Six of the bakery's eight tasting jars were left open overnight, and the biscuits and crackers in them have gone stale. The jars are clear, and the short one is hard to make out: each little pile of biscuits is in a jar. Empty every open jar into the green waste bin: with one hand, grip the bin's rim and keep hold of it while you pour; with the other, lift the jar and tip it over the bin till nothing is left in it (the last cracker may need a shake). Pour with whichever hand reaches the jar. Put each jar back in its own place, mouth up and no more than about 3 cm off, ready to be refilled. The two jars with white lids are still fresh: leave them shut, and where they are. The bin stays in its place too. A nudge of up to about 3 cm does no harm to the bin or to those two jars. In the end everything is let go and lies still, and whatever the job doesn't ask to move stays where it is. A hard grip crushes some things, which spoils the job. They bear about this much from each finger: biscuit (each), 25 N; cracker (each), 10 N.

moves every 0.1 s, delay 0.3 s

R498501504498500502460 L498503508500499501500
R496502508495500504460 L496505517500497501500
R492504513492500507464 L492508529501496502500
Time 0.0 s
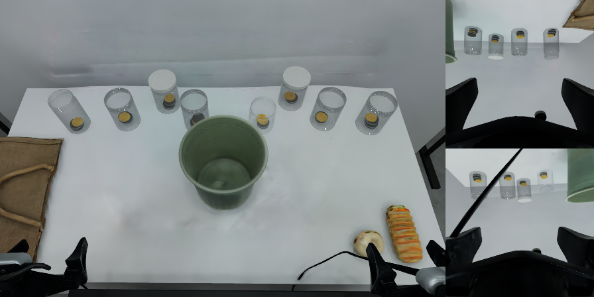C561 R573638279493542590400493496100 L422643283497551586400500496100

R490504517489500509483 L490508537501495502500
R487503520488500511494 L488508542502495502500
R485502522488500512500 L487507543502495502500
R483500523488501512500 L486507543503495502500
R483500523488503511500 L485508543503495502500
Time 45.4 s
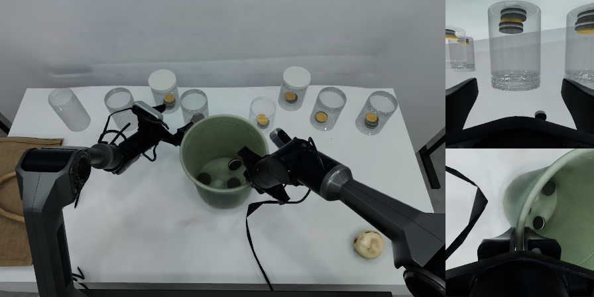C561 R514672324478595524437467571010 L465688384557529577420499560099

L502504501
L502503500
L502504500
L502504500
L502503500
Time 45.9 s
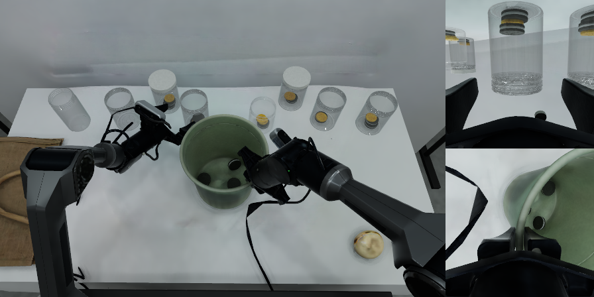C561 R514672324478595524437467571010 L466689386558529576420500560099

L501502500
hold
hold
hold
L506503508
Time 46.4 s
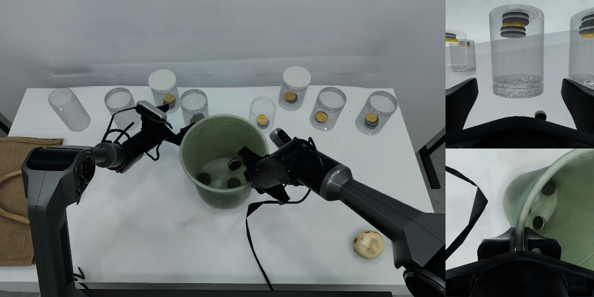C561 R514672324478595524437467571010 L467690385558530576420499560099

L511507516
L516509522
L516510522
L511507516
L509506513
L507505512
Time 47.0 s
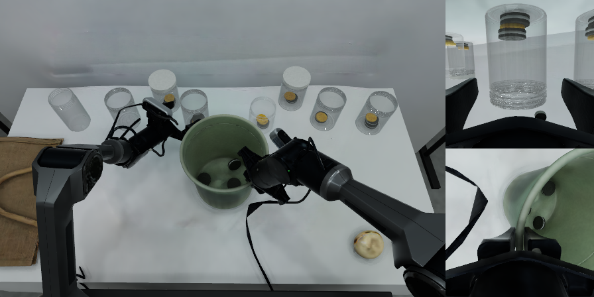C561 R514672324478595524437467571010 L471692390558530576421499561099

L507505512
L506504510
L505503509
L504502508
L504502508
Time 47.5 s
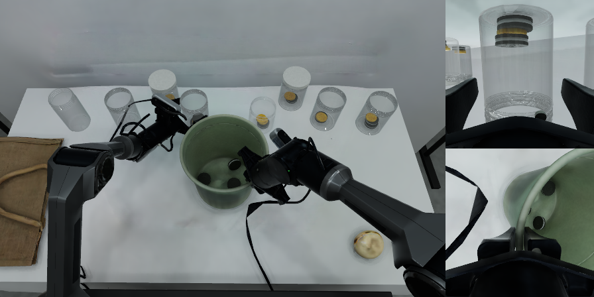C561 R514672324478595524437467571010 L475695396558530576421499561099

L504502507
L504502506
L502501504
L501500502
hold
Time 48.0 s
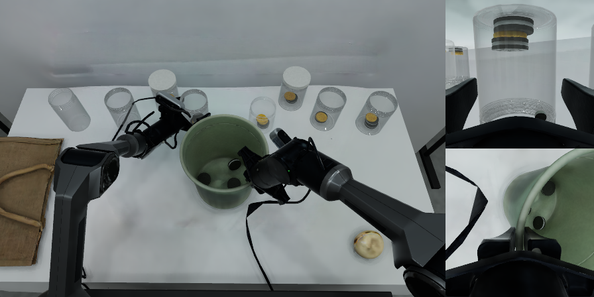C561 R514672324478595524437467571010 L477697399558530576420499561099

hold
hold
L500499500500500500460
L500499500500500500460
L500499500500500500460
L500500500500500500460
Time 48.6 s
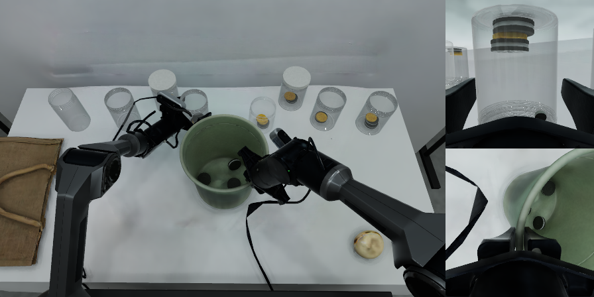C561 R514672324478595524437467571010 L478697399557531576420499560092

L500500500500500500460
L500500500500500500460
L500489500
L501477500500502500490
L503458499500505501490
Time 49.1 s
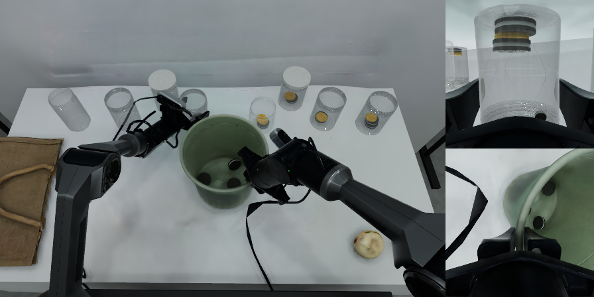C561 R514672324478595524437467571010 L478697399557531576420499560083

L504440499502508502490
L500428497504510506490
L495423496506511510490
L492424489510511512490
L492426482514511512490
L500436473519511509490
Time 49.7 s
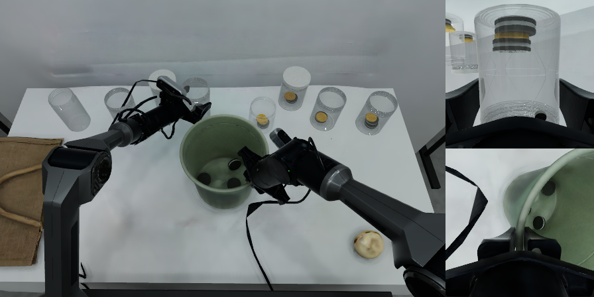C561 R514672324478595524437467571010 L480681398563533570427496568083

L507446464521512506490
L514455459523512504490
L516458458524510503490
L517460459523508502490
L517463461522507502490
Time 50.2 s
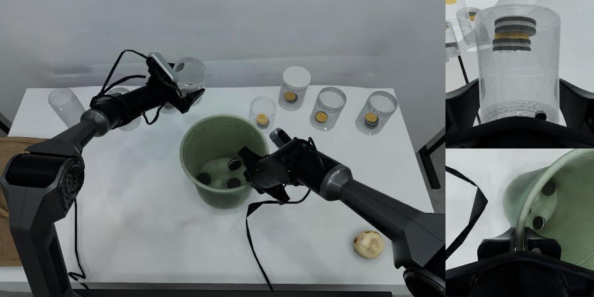C561 R514672324478595524437467571010 L479656390569529566440472575083

L516466462520507502490
L516469462519506503490
L516472461518506503490
L517473461518506503490
L516475462517506502490
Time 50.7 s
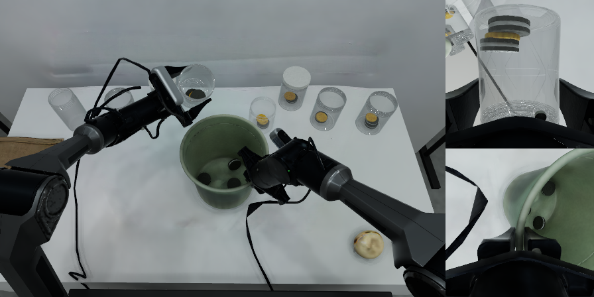C561 R514672324478595524437467571010 L485644374575515564451448570083

L514477466516505502490
L511480472514504501490
L509483477514503502490
L507485480513503503490
L505486483512502503490
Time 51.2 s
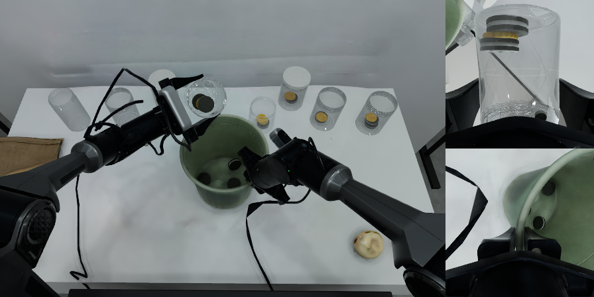C561 R514672324478595524437467571010 L492638360580507560460432561083

L504487485511502502490
L503488488509502501490
L503489489512502502490
L503489489514501504490
L503489488516501505490
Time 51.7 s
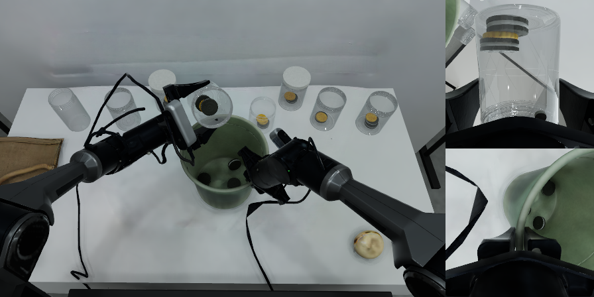C561 R514672324478595524437467571010 L494635354581504558467421552083

L502490490518501508490
L501490492520501509490
L500491494529500516490
L500492495536500521490
L500492496547500529490
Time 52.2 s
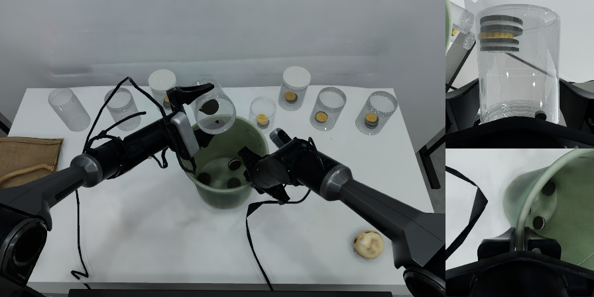C561 R514672324478595524437467571010 L495634351582502557477410537083

L500492496554500534490
L500492496559499537490
L500492497560499538490
L500493497557499536490
L499493497553499533490
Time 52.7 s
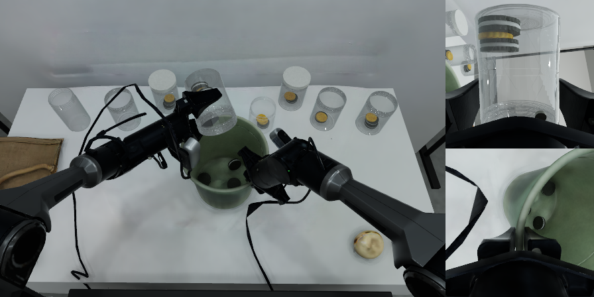C561 R514672324478595524437467571010 L495635350583502556508401491083

L499493497535500521490
L499493497519500510490
L499493497507500502490
L499493497504500499490
L499493497
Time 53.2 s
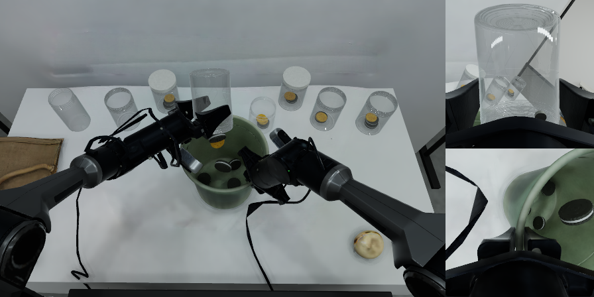C561 R514672324478595524437467571010 L495635351583501556548448430083

L499494497
L499495497
L499496498
L500498499
hold
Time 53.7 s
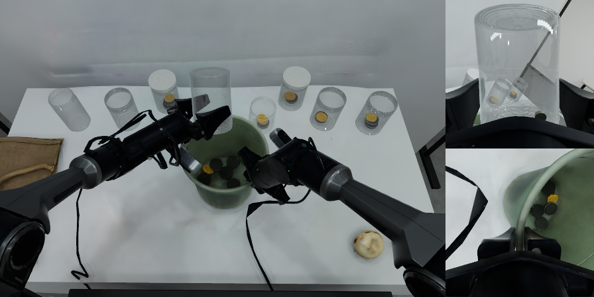C561 R514672324478595524437467571010 L495634351583500556549451428083

hold
hold
hold
L500500500488501492490
L500500500477501484490
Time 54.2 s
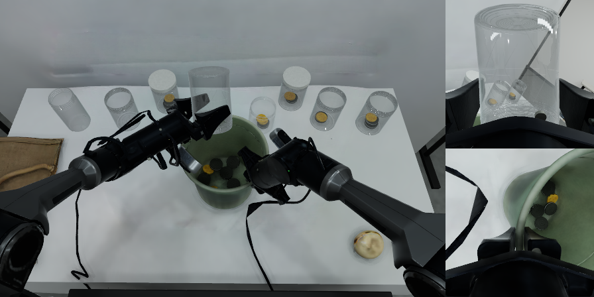C561 R514672324478595524437467571010 L495633351583498556548451427083

L500500500465502476490
L500500500459502472490
L500501500455502470490
L500501501455502470490
L500501501455502470490
L500501501455502470490
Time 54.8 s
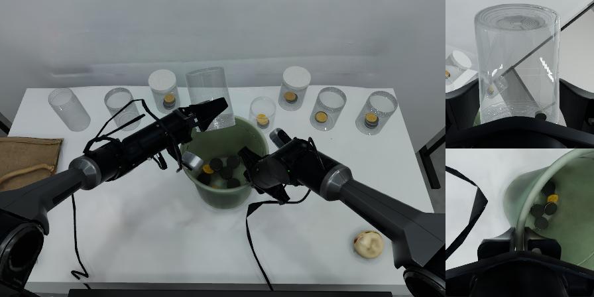C561 R514672324478595524437467571010 L495633350583498556531418452083

L499502502462501475490
L497503503469501480490
L494506507475500485490
L490509511477499487490
L485513517477498488490
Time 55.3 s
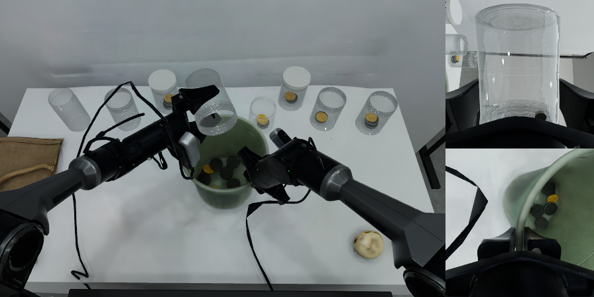C561 R514672324478595524437467571010 L496632349583498556494400506083

L482517523477497488490
L478519528477497489490
L476520530477497490490
L475521532478497491490
L475521533478496491490
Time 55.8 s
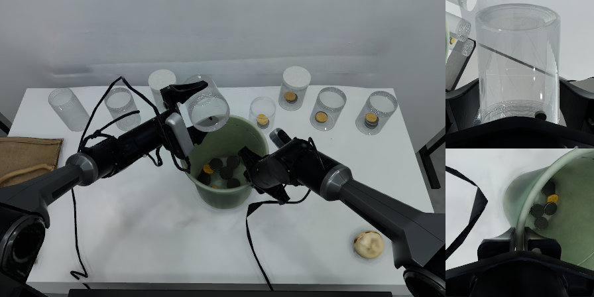C561 R514672324478595524437467571010 L491635354581502559476410536083

L475522533478496492490
L475523533478495492490
L474526533478494493490
L474529533477493493490
L474533532476492493490
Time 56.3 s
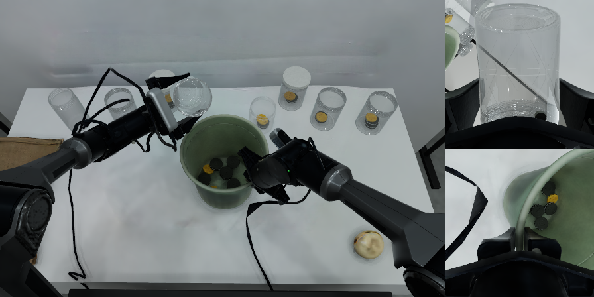C561 R514672324478595524437467571010 L482641365579508561462428558083

L475535530476492494490
L477538528476491494490
L479539527476490493490
L483541526478488493490
L487542526479488492490
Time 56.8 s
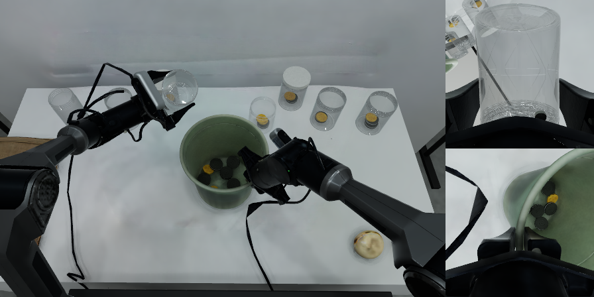C561 R514672324478595524437467571010 L475649376576517563452450572083

L493542527482488492490
L498540528484487492490
L504538528488488492490
L508537528490488493490
L510537526492489493490
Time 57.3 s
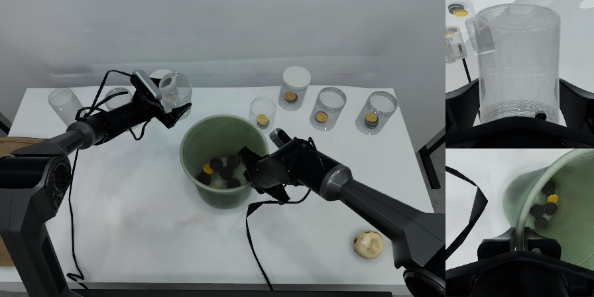C561 R514672324478595524437467571010 L470665386569528566437479575083

L510538524494490494490
L510539521495491496490
L508537518496492497490
L505529513497494499490
L503524510498496500490
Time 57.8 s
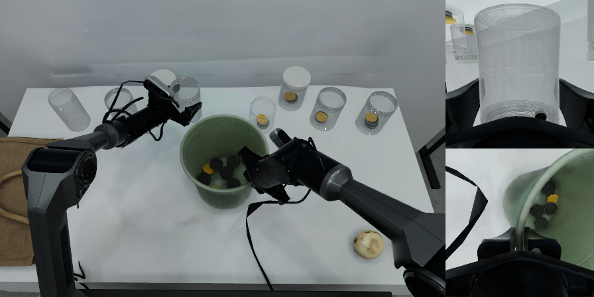C561 R514672324478595524437467571010 L474678394563529571426495568083

L501521508499497500490
L501520507
L501518506
L501513504499498500490
L501510503
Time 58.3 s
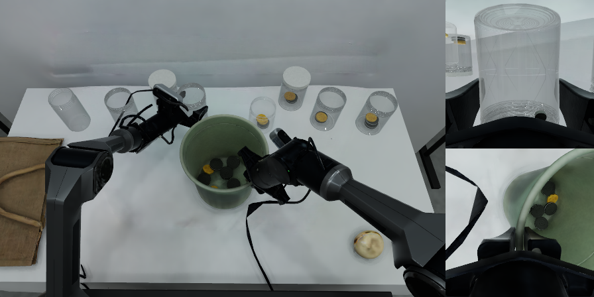C561 R514672324478595524437467571010 L477689398560530575422499562083

L501509503
L500511503
L500512503
L500511503
L500507503
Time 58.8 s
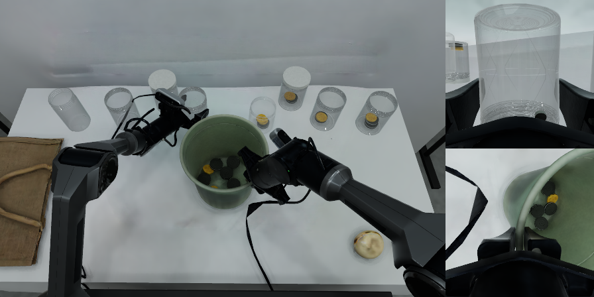C561 R514672324478595524437467571010 L477694399558531576420501561083

L500503502
L500502502
L500501502
L500502502
L500502502
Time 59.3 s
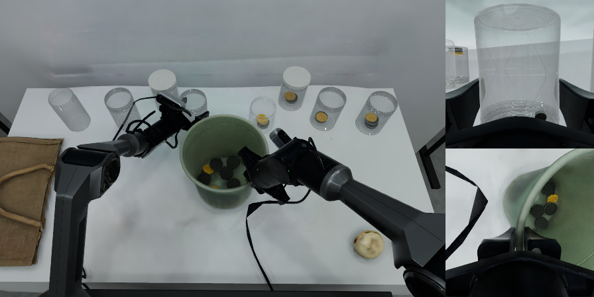C561 R514672324478595524437467571010 L477697399558531576420500560083

L500501502
hold
hold
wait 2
R500500500500500500540 L500501500500500501519
R499500500500500500540 L500501499500500501519
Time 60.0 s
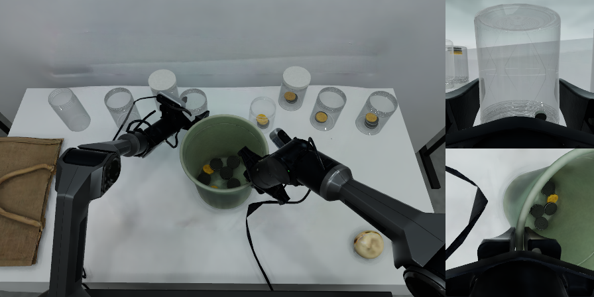C561 R514672324478595524437467571010 L478697400558531576420500560083

R500500500500499500531 L500501500500500501515
R500500500500499500512
hold
hold
hold
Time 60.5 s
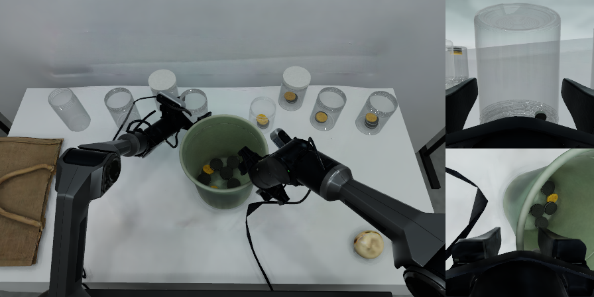C561 R514672324478595524438467571049 L478697400558530576420500561099

hold
R503487497 L495498493
R506474494 L490495487
R513464501504499499500 L483490479
R517458512508498498500 L478483475500499498500
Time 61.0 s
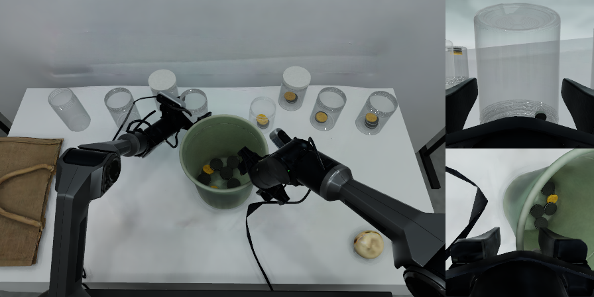C561 R514672323478595524437468571050 L478697399558531576420500561099

R513469513507499498500 L481482484501498497500
R514482522509498496500 L479480483499497495500
R516492530511497495500 L477478480497497494500
R518496538513495493500 L474474475493495491460
R517498544515494493500 L472472474491494489460
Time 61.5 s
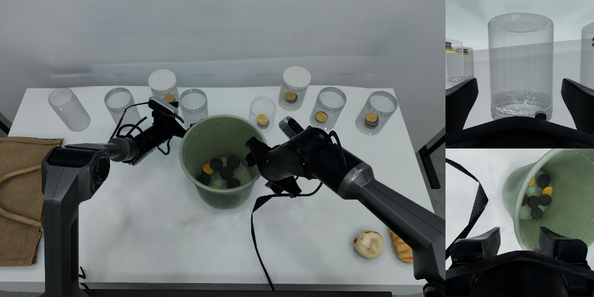C561 R519661324480594527435466569050 L472695392557533575420500560099

R515501545515493493540 L472470474488492486465
R514502545514493493540 L474470472486491484485
R513502545514492493536 L478472472484490484495
R513503545514491494517 L480475471483489485500
R514503545514490494506 L484478471482487487500
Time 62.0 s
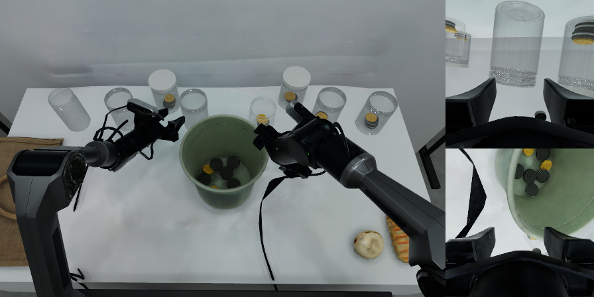C561 R526662337486591539428464559073 L462685383555535576417516553053

R514504545514489494500 L487479470482485488500
R513504544514489494500 L493480468482484490500
R513505544514489494500 L500480466482483492500
R513506543515489493500 L506481465483483493500
R513507543515489493500 L508483464483482494500
